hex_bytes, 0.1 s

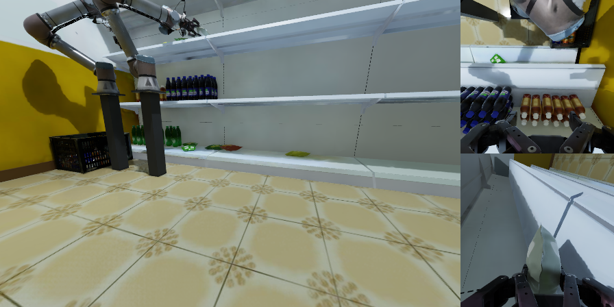R -247 -671 1631, 89 38 27, -36 93 -11, 48. L -937 -572 1696, 15 88 44, -94 -1 35, 87. Camera -608, 0 23 97, 100 0 0

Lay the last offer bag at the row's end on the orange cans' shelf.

8018078087DB7FD808738800800800800800800000
